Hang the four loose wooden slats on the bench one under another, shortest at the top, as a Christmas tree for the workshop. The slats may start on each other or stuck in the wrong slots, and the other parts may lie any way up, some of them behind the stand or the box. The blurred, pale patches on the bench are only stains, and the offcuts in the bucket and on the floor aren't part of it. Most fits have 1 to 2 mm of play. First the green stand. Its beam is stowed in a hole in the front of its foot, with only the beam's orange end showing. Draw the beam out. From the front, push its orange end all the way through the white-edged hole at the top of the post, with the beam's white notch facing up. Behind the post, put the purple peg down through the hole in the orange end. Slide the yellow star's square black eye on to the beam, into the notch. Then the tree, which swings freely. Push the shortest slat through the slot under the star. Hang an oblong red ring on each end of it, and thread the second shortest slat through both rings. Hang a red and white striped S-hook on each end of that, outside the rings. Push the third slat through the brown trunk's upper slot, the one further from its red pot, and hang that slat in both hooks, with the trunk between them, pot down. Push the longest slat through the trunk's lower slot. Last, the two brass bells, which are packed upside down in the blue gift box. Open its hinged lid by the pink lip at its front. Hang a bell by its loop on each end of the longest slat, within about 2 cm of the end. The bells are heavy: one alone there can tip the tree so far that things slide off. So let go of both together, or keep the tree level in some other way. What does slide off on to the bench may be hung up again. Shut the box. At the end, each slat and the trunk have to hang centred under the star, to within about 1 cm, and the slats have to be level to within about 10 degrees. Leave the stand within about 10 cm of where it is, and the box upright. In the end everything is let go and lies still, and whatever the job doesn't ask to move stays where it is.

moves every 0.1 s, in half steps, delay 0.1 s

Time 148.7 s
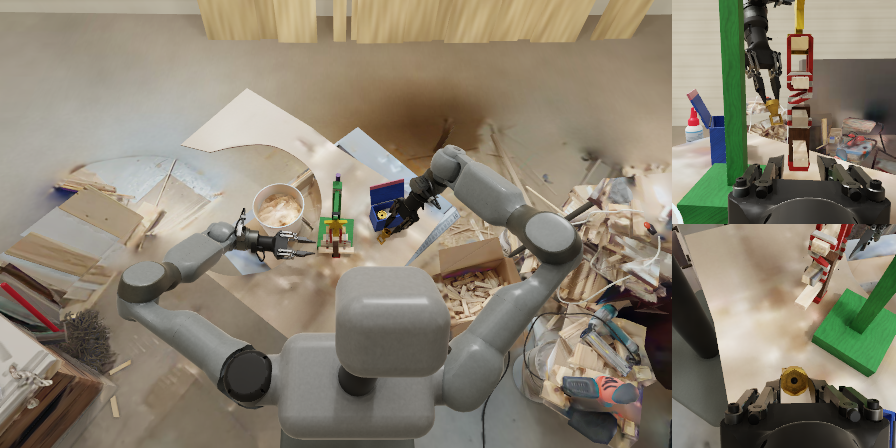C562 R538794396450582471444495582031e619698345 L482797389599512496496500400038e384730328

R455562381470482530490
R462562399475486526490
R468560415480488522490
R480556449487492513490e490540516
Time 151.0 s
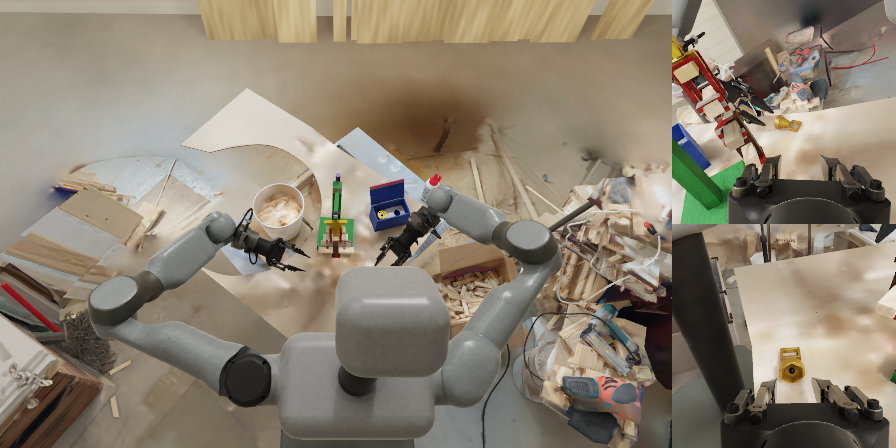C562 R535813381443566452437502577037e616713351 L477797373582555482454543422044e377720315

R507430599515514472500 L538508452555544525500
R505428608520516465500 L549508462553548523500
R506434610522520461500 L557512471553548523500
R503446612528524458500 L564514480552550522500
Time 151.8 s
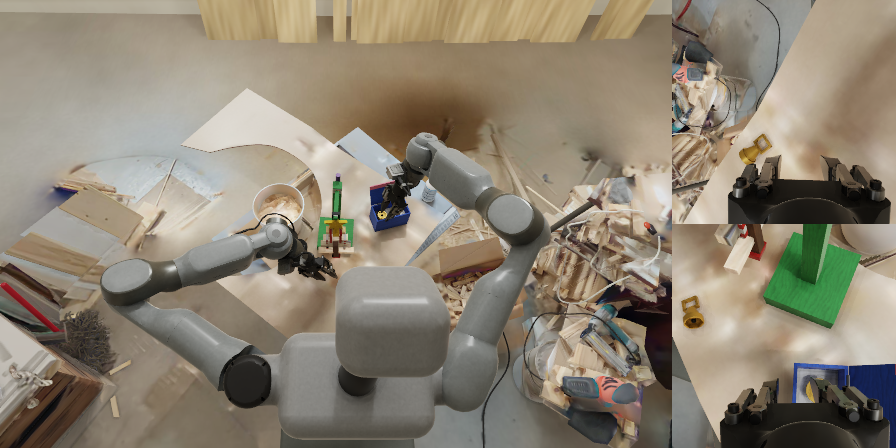C562 R540798426481598494470500595036e599691355 L497803367547588498412546513044e386716330

R493496519506500492500 L569518486551550520500
L567520486551550520500
L565522484549550521500
L564526483549552524500
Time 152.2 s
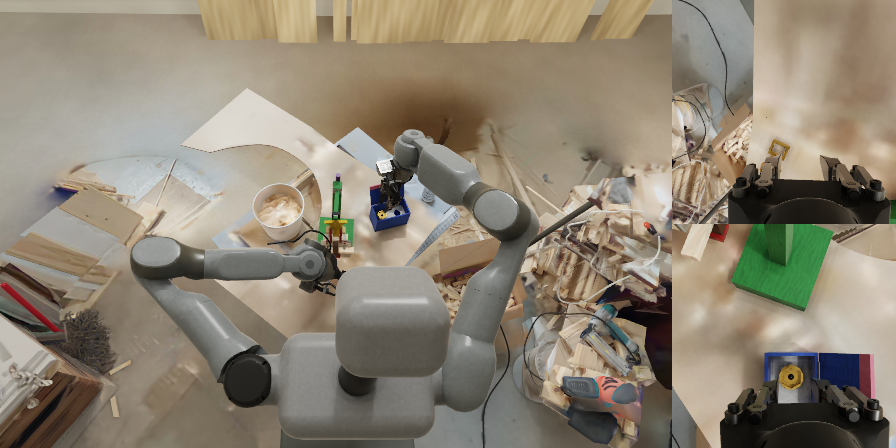C562 R539797428484599497470498595036e594689356 L511806367535592519420519557044e399716345

L564526486551552523500
L538518486529530512500
L510510487505508503500
L497502500
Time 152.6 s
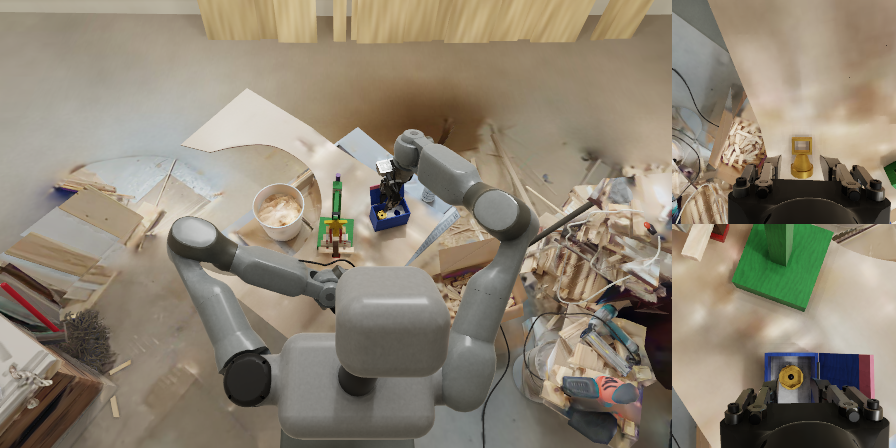C562 R539797428484599497470498595036e594689356 L520809365532589531434497575044e413716356

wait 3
R503512497502502499500 L505522506
R505526496500504497500 L512540514498498501500
R505536493 L513546515
R503538497 L513540518500498503500
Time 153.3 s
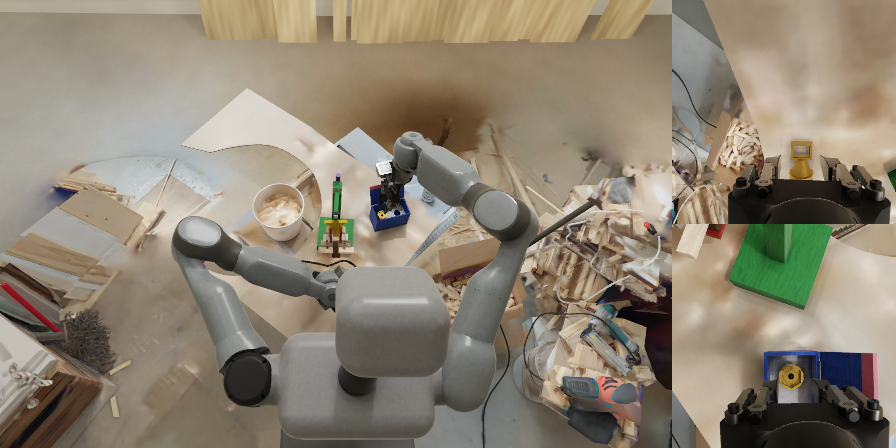C562 R540800428485599498471498596036e593689357 L522814367532590531433497575044e415719357

R500536497 L510536512
R499534498 L510532512
R499530498 L504518507
R500528500 L501506504
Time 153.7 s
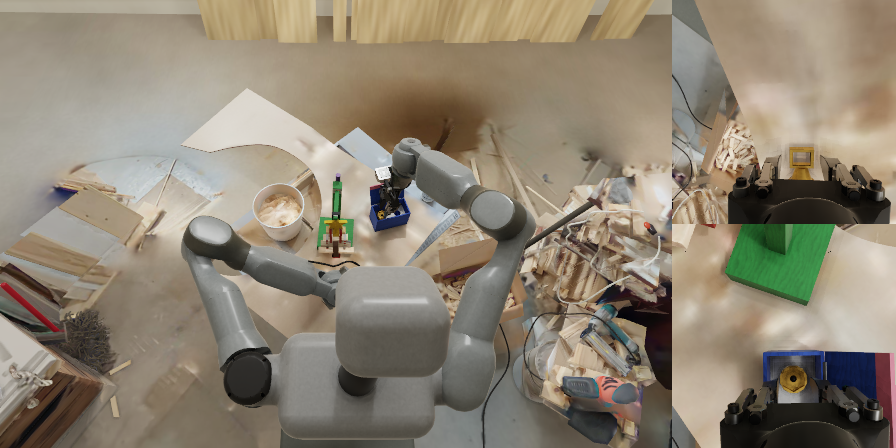C562 R539806428485599497471498596036e593692358 L523820369530590531433497574044e419722359

R502518499 L501500502500500500460
R502510499 L501500502500500500460
L501500502500500500466
L501500502500500500474
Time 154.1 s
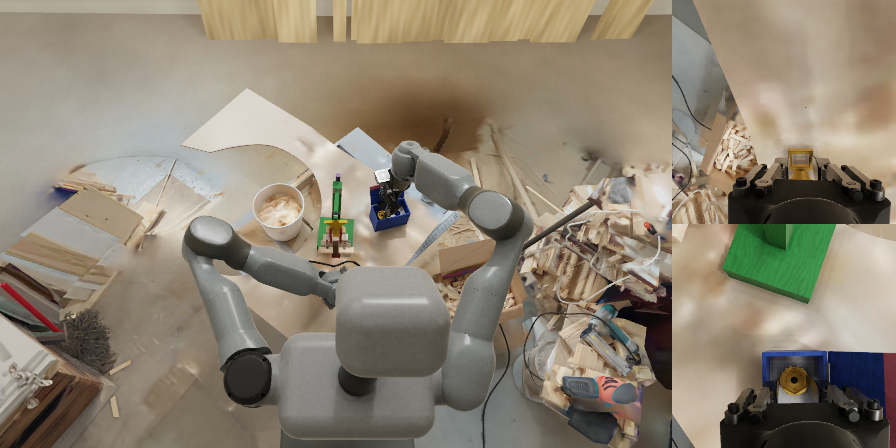C562 R539808428485599497471498596036e593693359 L523820369530590531433497574027e419722359

L501500502500500500474
L501500502500500500474
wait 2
R500500500500500500465 L500484500
R500500500500500500465 L500466500
R500500500500500500470 L503452503
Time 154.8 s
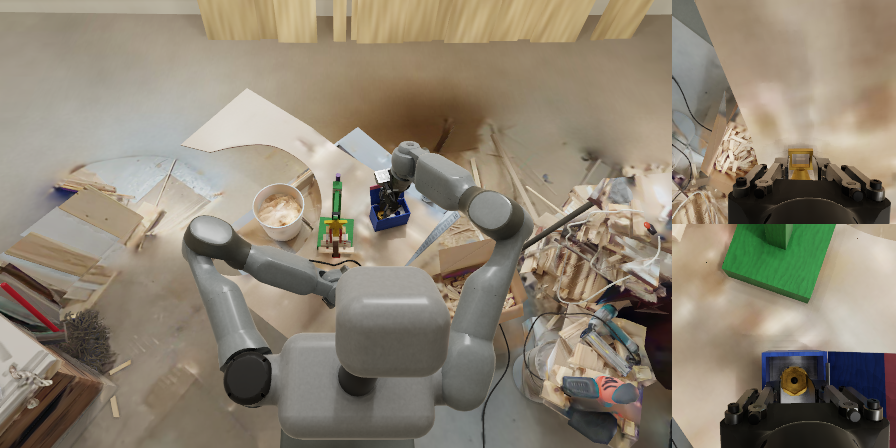C562 R539809428485599497471498596031e593693359 L523818369530590531433497574027e419721359

R500500500500500500470 L503450503
R500498500500500500470 L501468502
L503484500
L502496499
